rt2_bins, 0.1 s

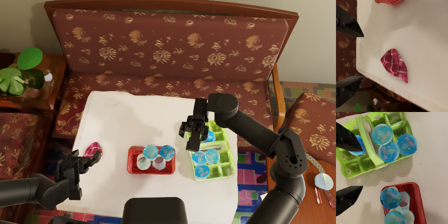R 455 -116 187, -1 1 -100, 15 99 1, 75. L 370 339 142, 64 3 -77, -4 100 1, 85. Camera 58 -40 1220, 45 3 -90, 6 -100 0

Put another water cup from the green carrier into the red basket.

0 133 117 126 128 128 137 78 128 128 128 128 128 128 54
